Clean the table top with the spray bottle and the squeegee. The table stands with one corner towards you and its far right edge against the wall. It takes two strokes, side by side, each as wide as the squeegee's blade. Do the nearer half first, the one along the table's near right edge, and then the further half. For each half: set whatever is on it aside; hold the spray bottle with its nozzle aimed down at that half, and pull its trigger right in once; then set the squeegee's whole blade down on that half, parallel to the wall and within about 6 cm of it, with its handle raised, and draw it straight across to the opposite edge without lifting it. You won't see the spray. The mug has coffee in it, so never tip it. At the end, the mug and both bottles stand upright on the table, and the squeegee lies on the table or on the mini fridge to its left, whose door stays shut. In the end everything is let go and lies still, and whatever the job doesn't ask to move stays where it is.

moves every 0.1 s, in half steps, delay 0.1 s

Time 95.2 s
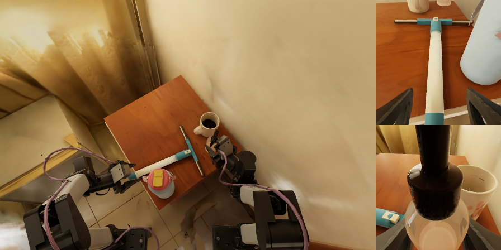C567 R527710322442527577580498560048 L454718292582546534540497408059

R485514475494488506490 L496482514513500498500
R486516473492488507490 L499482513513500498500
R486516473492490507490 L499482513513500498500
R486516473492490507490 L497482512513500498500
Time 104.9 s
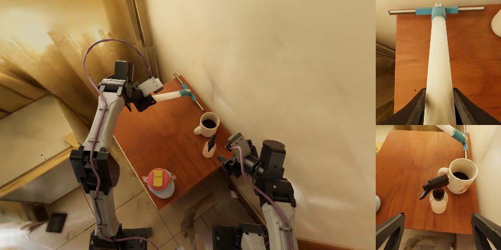C567 R537683306449560561577500564074 L468696362544584533554504416028

L500476512509500496490
L503492518508498493490
L506508522508496491490
L507524525506494490490
L508538523503496490490
L504544516500496493490
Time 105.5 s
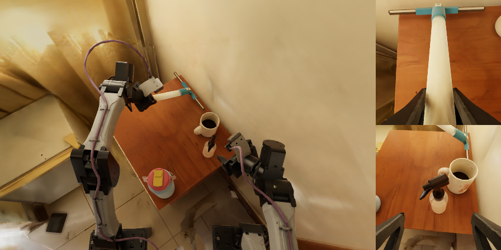C567 R537683306449560561577501564074 L468699364544583534556505417028

L500550512497496494490
L496546502493496496490
L495538497491498499490
L476518486494498503490
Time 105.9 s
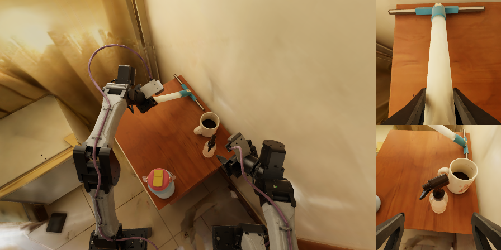C567 R537683306449560561577501564074 L468704365545583534557503418028

L458504476496498507490
L443504462493498508490
L429500447492498509490
L411498430490496510490
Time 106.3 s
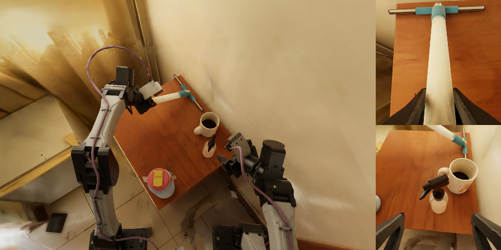C567 R537683306449560561577501564074 L466705364545582535555505417028

L403498416485498510490
L401496412485498510490
L405496412485498510490
L409496410485500510490
